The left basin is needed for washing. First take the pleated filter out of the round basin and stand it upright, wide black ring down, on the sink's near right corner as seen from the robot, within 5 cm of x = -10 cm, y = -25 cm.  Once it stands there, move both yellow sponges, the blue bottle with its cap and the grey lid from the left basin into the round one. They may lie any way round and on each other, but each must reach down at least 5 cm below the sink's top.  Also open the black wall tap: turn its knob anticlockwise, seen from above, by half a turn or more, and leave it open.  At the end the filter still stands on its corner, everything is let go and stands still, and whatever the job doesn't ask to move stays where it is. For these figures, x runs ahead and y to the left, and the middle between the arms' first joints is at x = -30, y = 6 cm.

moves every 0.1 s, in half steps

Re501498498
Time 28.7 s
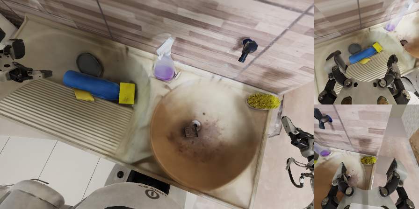C575 R607622278506529596600505492121e594656159 L413616320558557558572498431121e363629224

R502504500497500497500e507492494
R506508499494498493500e514482489
R510512500491498488500e521472483
R514518499486498485500e525460478
R514520499483496481500e531450476
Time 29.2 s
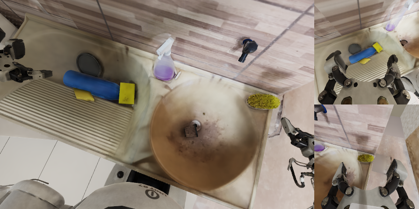C575 R609625278508535593600495494121e598649156 L413616320558557558572498431121e363629224

R512524499481494480500e533440474
R512526499478492476500e535428475
R511528502478490475500e536418479
R511528504475490473500e536408485
R507532504473486472500e535400494
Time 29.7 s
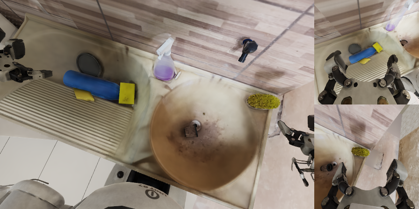C575 R611632278509551586596473506121e607630151 L413616320558557558572498431121e363629224

R500532508470484470500e532392505
R495534512470482470500e527386518
R487538515468478469500e521384530
R480544519466476469500e515384546
R470546521466474471500e508384560
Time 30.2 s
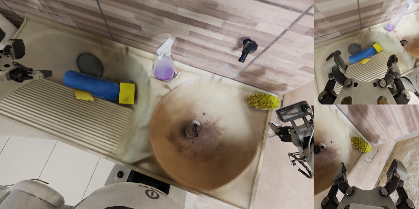C575 R608641282511569571582454533121e612602159 L413616320558557558572498431121e363629224

R466548522466472471500e498388570
R457552525465470473500e489396585
R445564521463468476500e480406597
R435566522466466477500e470418606
R428572519466464477500e461430612
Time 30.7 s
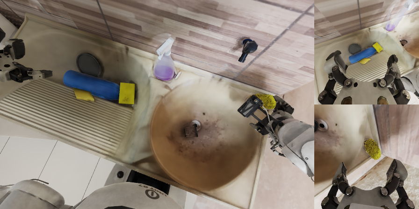C575 R595655287511585551557453567121e608578181 L413616320558557558572498431121e363629224

R423578512466464479500e452444616
R415580508467464483500e445458616
R410582501466464486500e439472615
R406584495468464485500e432484613
R403584490471464488500e428494605
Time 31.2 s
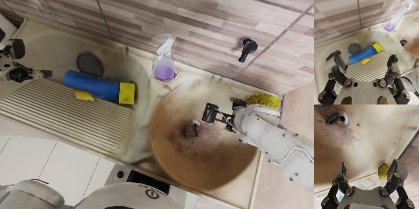C575 R573675287511595528525470592121e593569209 L413616320558557558572498431121e363629224

R403582480471466490500e426504596
R407578473473468492500e426510585
R409574470474470494500e427516575
R416568466476472495500e431520566
R422560467481474496500e437522554
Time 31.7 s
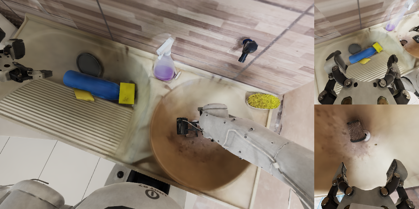C575 R553692280512599511500489599121e577571227 L413616320558557558572498431121e363629224

R432552465483478498500e443520544
R441544469485482499500e451520534
R455534474487486499500e461518526
R466524479489490498500e472514519
R479514489494494499500e482508510
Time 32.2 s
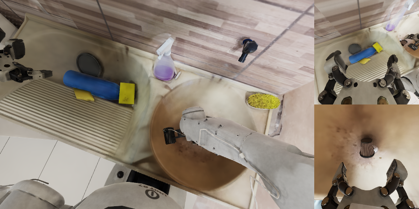C575 R540702272513599500485502599121e565576236 L413616320558557558572498431121e363629224

R491506496e493502504
hold
hold
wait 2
R498524499500500500492
R498548499500500500492
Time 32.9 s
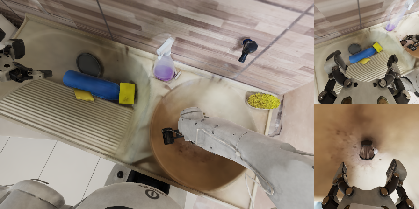C575 R539705272513599500484502599116e564578237 L413616320558557558572498431121e363629224

R497564497500498500484
R497568497500498500484
R499560496498500500485
R501548496498500500492
R504542501
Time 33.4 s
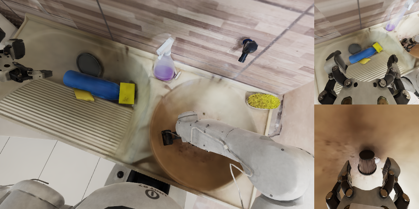C575 R539719272512599500483502599095e563589241 L413616320558557558572498431121e363629224

R504540499
R504524499
R502508500
R500502502502500500492
R500500500502500500492
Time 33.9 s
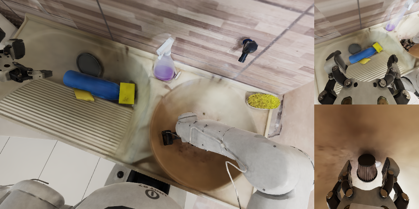C575 R539723272512599500483502599090e562592243 L413616320558557558572498431121e363629224

R500500498500500500484
R502500500500500500484
R502500500500500500484
R500500502500500500484
R500500502500500500484
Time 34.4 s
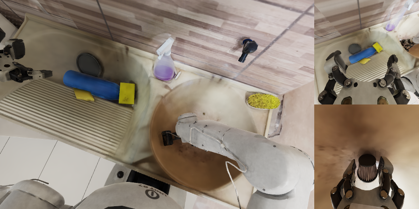C575 R539723272513599500483502599063e562592243 L413616320558557558572498431121e363629224

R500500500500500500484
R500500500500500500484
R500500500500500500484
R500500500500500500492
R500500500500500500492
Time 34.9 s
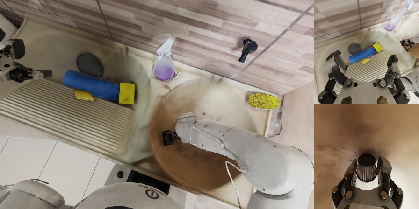C575 R539723272513599500483502599058e562592242 L413616320558557558572498431121e363629224

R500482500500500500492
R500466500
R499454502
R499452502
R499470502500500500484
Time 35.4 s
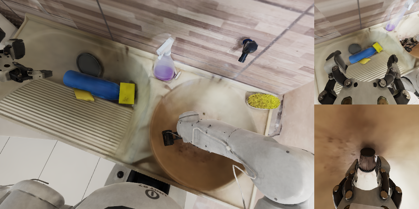C575 R539715272513599500483502599048e563586241 L413616320558557558572498431121e363629224

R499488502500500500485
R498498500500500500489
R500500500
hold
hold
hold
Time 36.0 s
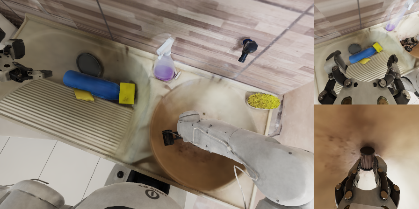C575 R539715272513599500483502599035e563585240 L413616320558557558572498431121e363629224

R500500500500500500540
R500500500500500500540
R500500500500500500537
R500500500500500500517
R500500500500500500507
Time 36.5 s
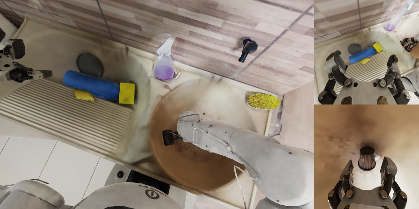C575 R539715272513599500483502599083e563586240 L413616320558557558572498431121e363629224

hold
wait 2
R502518501500502500500
R504536501500506500500
R506540499
R506536499
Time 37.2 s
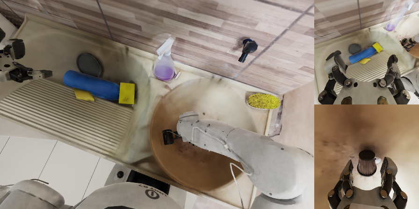C575 R540720272512599500486502599083e563590242 L413616320558557558572498431121e363629224

R504530501
R504526499
R504514499
R504506499
R502502501500502500460
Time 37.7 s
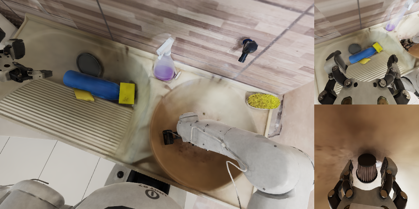C575 R540724272512599500486502599078e563593242 L413616320558557558572498431121e363629224

R502502500500502500460
R502502500500500500463
R502502500500500500476
R502502500500500500476
R502502500500500500476
R502484500
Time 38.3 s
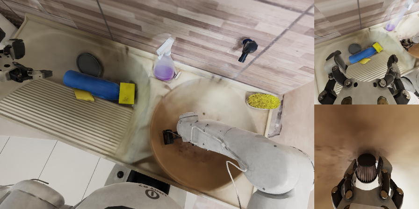C575 R540724272512599500486502599060e563592242 L413616320558557558572498431121e363629224

R502466500
R500454502
R497452503
R499470502
R499488502
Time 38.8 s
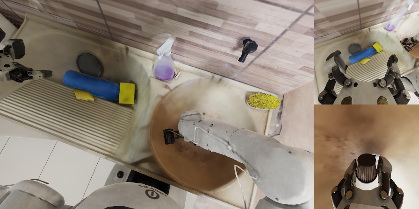C575 R541716272513599500486502599060e564586240 L413616320558557558572498431121e363629224

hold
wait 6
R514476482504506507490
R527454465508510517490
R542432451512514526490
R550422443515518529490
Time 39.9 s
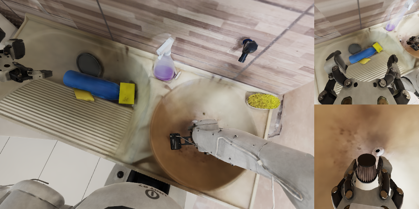C575 R545706265499600506494494600054e578577229 L413616320558557558572498431121e363629224

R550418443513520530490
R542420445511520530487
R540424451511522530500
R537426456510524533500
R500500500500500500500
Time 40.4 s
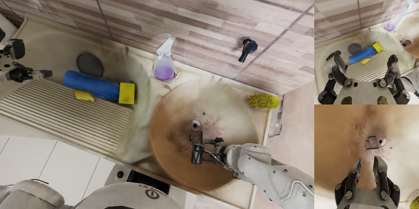C575 R554688253475596516513487598036e598567198 L413616320558557558572498431121e363629224

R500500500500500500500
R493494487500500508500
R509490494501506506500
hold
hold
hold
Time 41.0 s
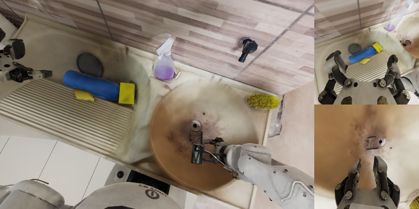C575 R553688253475596516513487598036e598567198 L413616320558557558572498431121e363629224

R494510510492500492540
R489520521482500486540
R478530536476498479540
R475536543472498476530
R473536541472496478520
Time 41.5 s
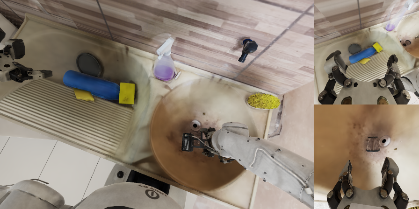C575 R550694259491600497513504599093e585568218 L413616320558557558572498431121e363629224

R478530538479498480510
R482524529484500483500
R488514517492498492500
R491512514492498494500
R493512514490500492500
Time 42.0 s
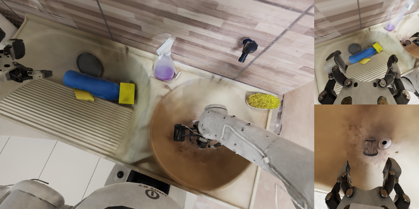C575 R547698264501599485513515598099e573573231 L413616320558557558572498431121e363629224

R489514515492500492500
R493512512492500494500
R492510510493500496500
R495508512495500495500
R494510510494500493500
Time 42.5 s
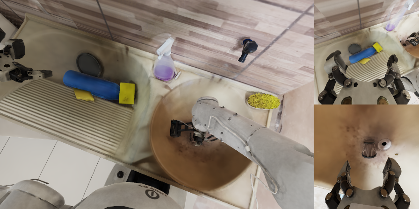C575 R546700267507597478515520597099e566577236 L413616320558557558572498431121e363629224

R494510510495500495500
R495506505
hold
hold
hold
R503528495498498500492
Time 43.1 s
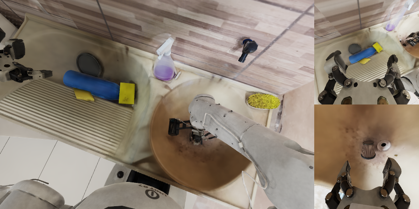C575 R545702268508597477515522596098e564579238 L413616320558557558572498431121e363629224

R504556493498498500492
R505572486499500502484
R505574486499500502489
R505550488499500502493
R504544489
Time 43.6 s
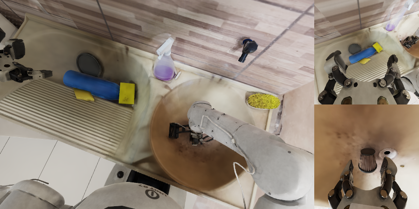C575 R546716266507597476513523596082e565589241 L413616320558557558572498431121e363629224

R504548491
R505546486
R504536489
R503524495
R501518498
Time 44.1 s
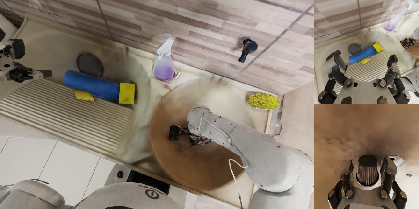C575 R547725264507597476513523596082e565595242 L413616320558557558572498431121e363629224

R500510500e489502505
R500506498e488498503
R501506498500500500484
R501502496500500500492
R501502494500500500484
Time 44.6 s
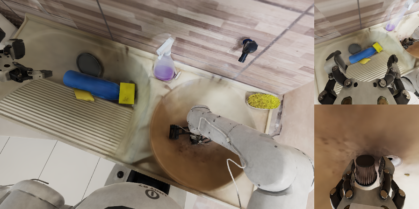C575 R547725265507597477513522597070e565595242 L413616320558557558572498431121e363629224

R497502488498500500484
R498502492498500500484
R498502492498500500484
R498502492498500500484
R498502492498500500492
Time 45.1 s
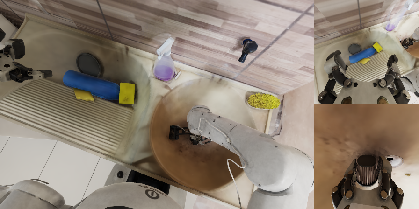C575 R547725264507597477513522597059e565595242 L413616320558557558572498431121e363629224

R498502492498500500492
R499482494498500500492
R499462494
R501448506
R500446510
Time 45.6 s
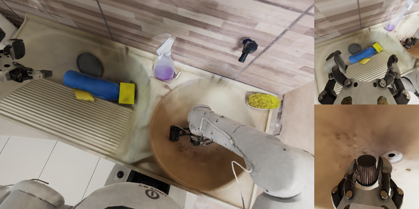C575 R547718262507597475513524596059e565590241 L413616320558557558572498431121e363629224

R500466508
R500486508
R501496504
R501496504
R501496506
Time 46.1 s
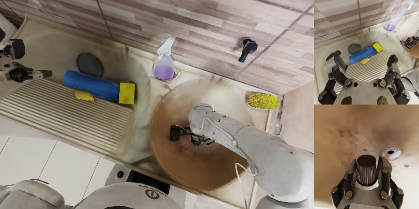C575 R547715263507597476513523596059e566587240 L413616320558557558572498431121e363629224

R499496506
R499498504
R501498504
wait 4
R508480484507504504490
R519462467513508511490
R526448455514510515490
R528444454514510517490
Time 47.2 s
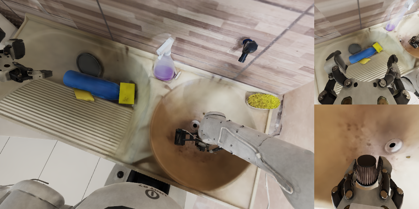C575 R550708258498599485517515597059e576578231 L413616320558557558572498431121e363629224

R526444455514512517490
R524446455514512517490
R525446457515512519490
R525444459515514521490
R524444461516516523490
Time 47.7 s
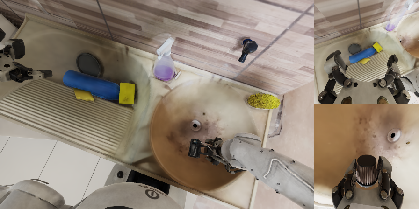C575 R556694248480598500525505597059e592567207 L413616320558557558572498431121e363629224

R520442462516514525490
R517444467514514525490
R516446474514516525490
R515448476517516527490
R513448476517516527490
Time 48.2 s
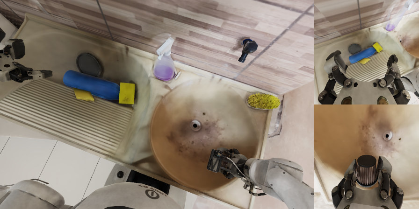C575 R560680241459590517536499593059e602567176 L413616320558557558572498431121e363629224

R513450478515516527490
R514452480514514525490
R516456480516514525490
R515460478516514525490
R514464474517514527490
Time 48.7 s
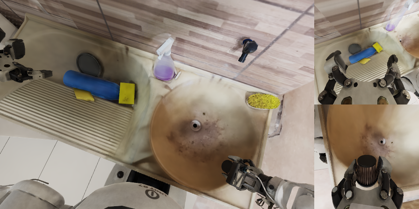C575 R562669237442574534547496588059e600569154 L413616320558557558572498431121e363629224

R514466474517514527490
R518470471517516527490
R520472471519516528490
R519478469521516530490
R519484469521516530490
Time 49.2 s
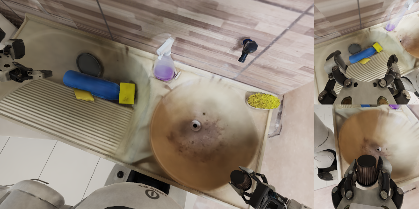C575 R565661231432552551557494582059e596569144 L413616320558557558572498431121e363629224

R517490467520516530490
R516494465520516530490
R514496466521516530490
R514496466521514528490
R514496466520514530490
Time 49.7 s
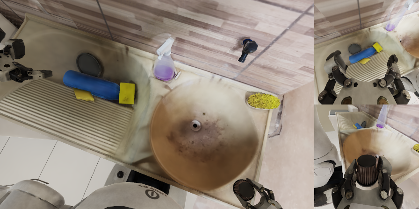C575 R569656223430518569569494572059e598576142 L413616320558557558572498431121e363629224

R514498466520514530490
R512512471516512525490
R509522475513508520490
R505532485507504511490
R501540494
